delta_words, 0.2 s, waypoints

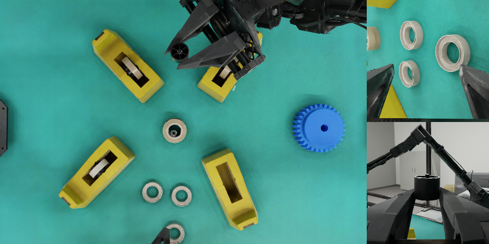R -3 481 106, -75 -38 -53, -58 1 81, 22. L -35 671 -221, 32 63 70, 0 74 -67, 65. Camera 722, 0 100 2, 100 0 0

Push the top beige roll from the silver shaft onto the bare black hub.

R left 1 up 3 away 2 tipaway 0 close 22 L left 2 up 27 away 5 tipnear 3 tipright 1 close 1
